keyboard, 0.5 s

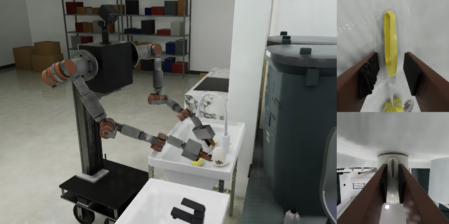R 225 802 1458, 91 35 -24, 25 2 97, 12. L 292 901 1827, 54 84 -3, 57 -39 -72, 34. Base. Camera 808, 0 34 94, 100 0 0

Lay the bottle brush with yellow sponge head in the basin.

R> a1 f2 s3 k1 z26 L> x1
